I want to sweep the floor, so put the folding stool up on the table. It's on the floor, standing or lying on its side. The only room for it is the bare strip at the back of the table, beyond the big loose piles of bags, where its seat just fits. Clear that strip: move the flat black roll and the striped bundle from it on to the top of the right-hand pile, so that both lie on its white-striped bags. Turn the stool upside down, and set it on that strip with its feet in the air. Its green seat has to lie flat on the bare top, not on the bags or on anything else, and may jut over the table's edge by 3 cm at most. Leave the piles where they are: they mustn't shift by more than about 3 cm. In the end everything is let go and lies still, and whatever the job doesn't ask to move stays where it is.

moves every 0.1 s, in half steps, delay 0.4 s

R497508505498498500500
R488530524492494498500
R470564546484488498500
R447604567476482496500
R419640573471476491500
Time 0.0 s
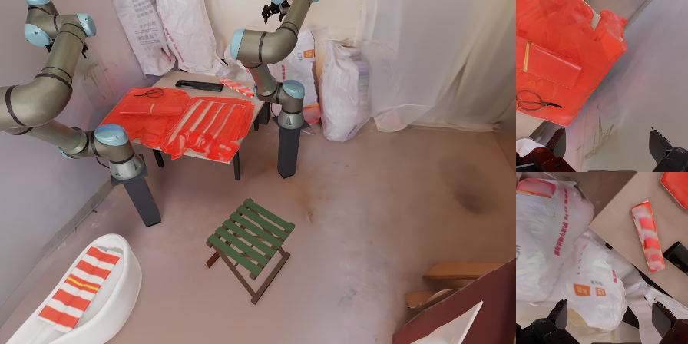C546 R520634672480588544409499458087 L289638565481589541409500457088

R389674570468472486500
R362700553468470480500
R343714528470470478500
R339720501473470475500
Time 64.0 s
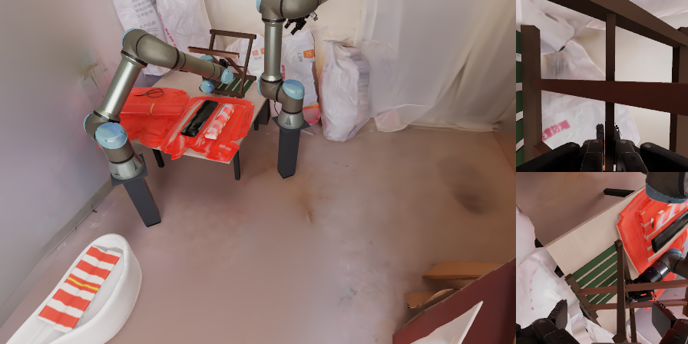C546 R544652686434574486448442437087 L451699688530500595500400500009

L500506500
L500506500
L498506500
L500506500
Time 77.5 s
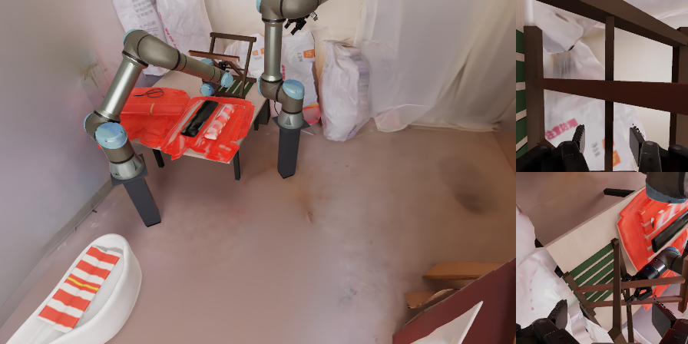C546 R544652686434574486448442437087 L450704684531500595500400500051

L490498471
L492498471
L492498471
L491496469
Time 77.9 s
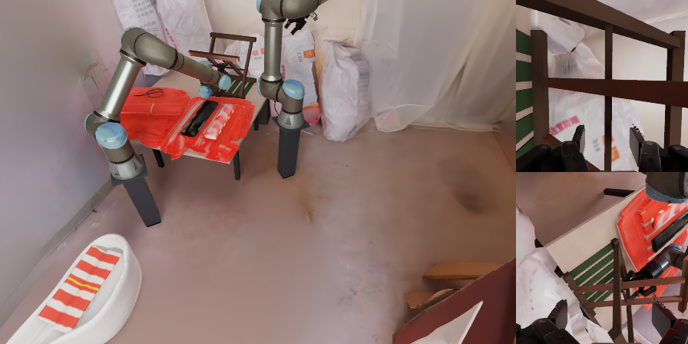C546 R544652686434574486448442437087 L448704679531500595500400500051

L489496471
L489496469
L489496469
L491496469
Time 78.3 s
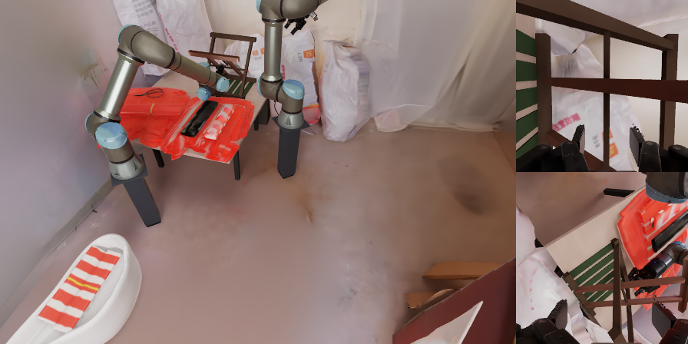C546 R544652686434574486448442437087 L447704674531500595500400500051

L490496473
L490494473
L490494471
L491492469
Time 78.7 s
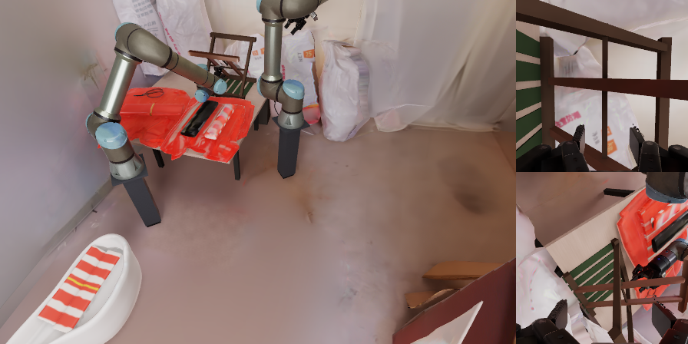C546 R544652686434574486448442437087 L445703667531500595500400500051

L491494469
L491494469
L491494469
L490492471
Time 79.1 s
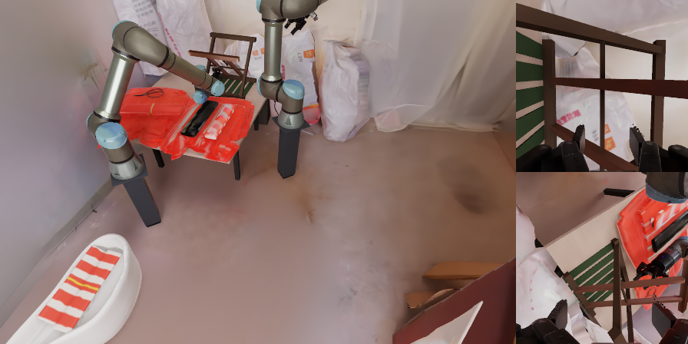C546 R544652686434574486448442437087 L443702663531500595500400500051

L490492473
L492494475
L492496475
L493496478
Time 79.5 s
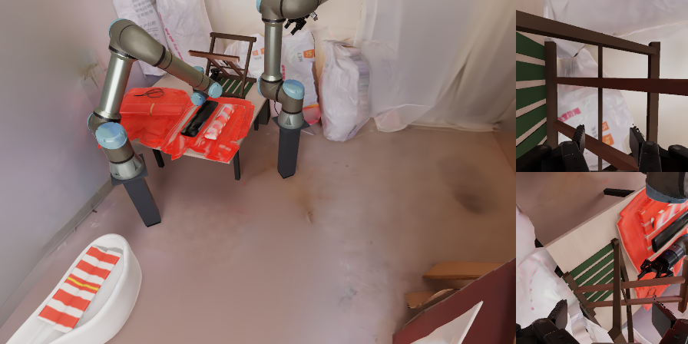C546 R544652686434574486448442437087 L441701656531500595500400500051

L493496480
L495496485
L495496485
L495496486
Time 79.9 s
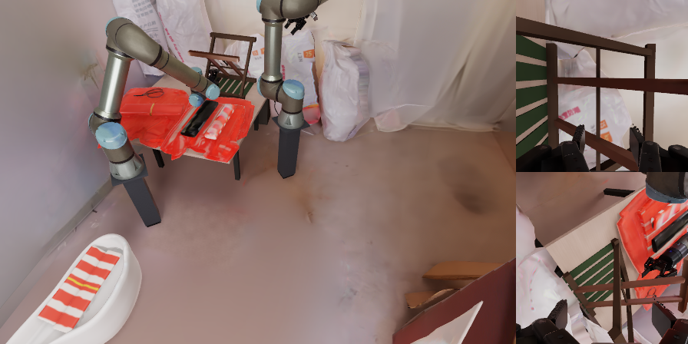C546 R544652686434574486448442437087 L440700652531500595500400500051

L495496486
L496498489
L498498489
L498498491
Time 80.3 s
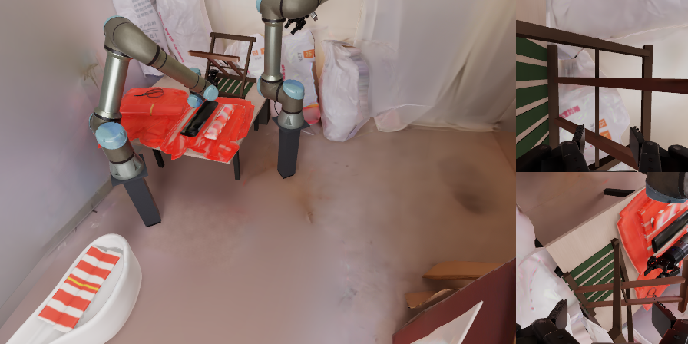C546 R544652686434574486448442437087 L439700649531500595500400500051

L498498493
L498498493
L498498493
L498498493
